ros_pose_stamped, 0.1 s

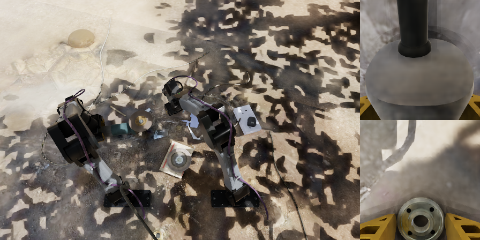R 450 39 13, 35 21 -91, 52 -86 0, 41. L 306 389 31, 3 -20 -98, 98 18 -1, 62. Camera -104 -17 926, 47 2 -88, 0 -100 -2
right_pose: {position: {x: 0.4499, y: 0.0391, z: 0.0131}, orientation: {x: -0.942, y: -0.263, z: -0.202, w: 0.056}}
right_gripper: {position: 0.0405}
left_pose: {position: {x: 0.3060, y: 0.3895, z: 0.0314}, orientation: {x: 0.638, y: 0.763, z: -0.069, w: 0.078}}
left_gripper: {position: 0.0617}

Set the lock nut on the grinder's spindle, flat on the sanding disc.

right_pose: {position: {x: 0.4488, y: 0.0376, z: 0.0338}, orientation: {x: -0.943, y: -0.263, z: -0.199, w: 0.056}}
right_gripper: {position: 0.0258}
left_pose: {position: {x: 0.3054, y: 0.3879, z: 0.0294}, orientation: {x: 0.638, y: 0.763, z: -0.074, w: 0.075}}
left_gripper: {position: 0.0525}
